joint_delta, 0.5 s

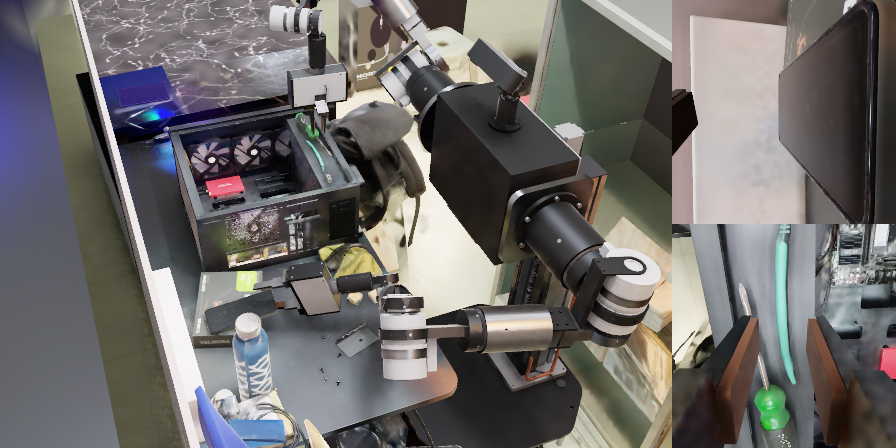R joints 56 58 -32 -108 135 82 -26, 301 -370 300, 0 0 -100, 100 -9 0, 20. L joints -7 102 43 -101 -7 76 -50, 552 -43 95, 87 -40 -27, -30 1 -96, 73. Camera 821 1153 1392, -26 -70 -66, -94 35 0

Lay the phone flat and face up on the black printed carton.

R500500500500500500500498 L540494499516527507513501
